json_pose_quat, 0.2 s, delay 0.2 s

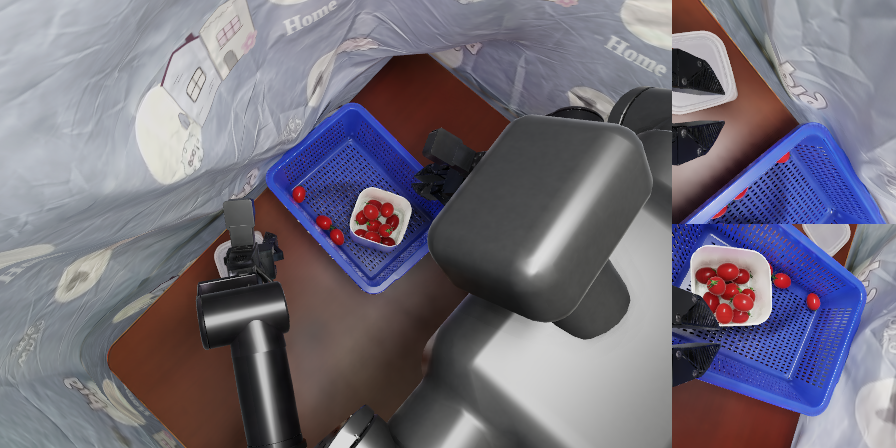R 222 -179 199, 47 15 -87, 35 -94 3, 13. L 383 110 141, 34 -33 -88, -66 -75 2, 25. Camera 122 172 1273, 15 -16 -98, -73 -68 0
{"right": {"position": [0.222, -0.179, 0.199], "rotation": [0.033, -0.950, -0.176, -0.256], "gripper": 0.013}, "left": {"position": [0.383, 0.110, 0.141], "rotation": [0.096, 0.908, -0.340, 0.224], "gripper": 0.025}}

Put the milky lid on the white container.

{"right": {"rotation": [0.034, -0.950, -0.176, -0.256], "gripper": 0.012}, "left": {"position": [0.397, 0.154, 0.114], "rotation": [0.077, 0.927, -0.291, 0.224]}}
